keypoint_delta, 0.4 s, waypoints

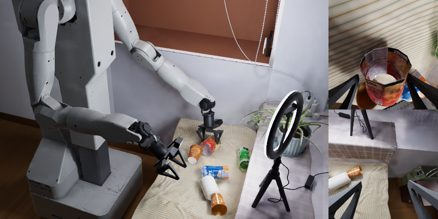R 62 996 1034, 72 59 -38, -36 -15 -92, 89. L 251 1266 1545, 9 92 -38, 75 -31 -58, 89. Base. Camera 1323, 0 56 83, 100 0 0

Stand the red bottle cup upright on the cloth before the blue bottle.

R500500500502500504498499496 L503516497497502502504499497 B500500500
